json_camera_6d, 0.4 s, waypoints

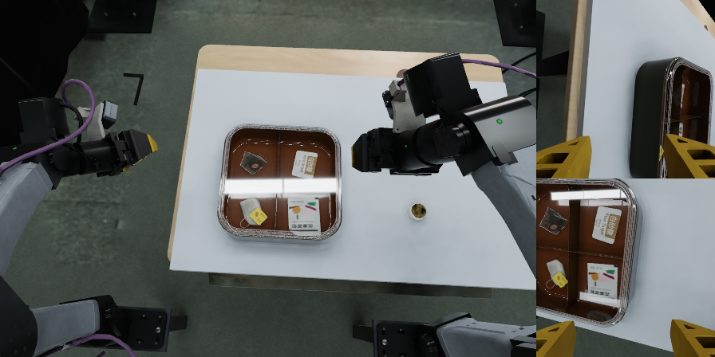R 186 -33 624, -26 9 96, 97 3 25, 56. L -245 -56 733, 63 -17 76, 71 -29 -64, 42. Camera 800, 0 -35 -94
{"right": {"position": [0.186, -0.033, 0.624], "rotation": [0.005, -0.995, 0.095, 0.967, 0.029, 0.255], "gripper": 0.056}, "left": {"position": [-0.245, -0.056, 0.733], "rotation": [-0.333, -0.941, 0.064, 0.706, -0.294, -0.644], "gripper": 0.042}}

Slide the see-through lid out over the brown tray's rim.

{"right": {"position": [0.135, -0.038, 0.643], "rotation": [0.052, -0.988, 0.147, 0.932, 0.101, 0.349], "gripper": 0.056}, "left": {"position": [-0.195, 0.014, 0.741], "rotation": [-0.316, -0.901, 0.297, 0.190, -0.367, -0.911], "gripper": 0.042}}
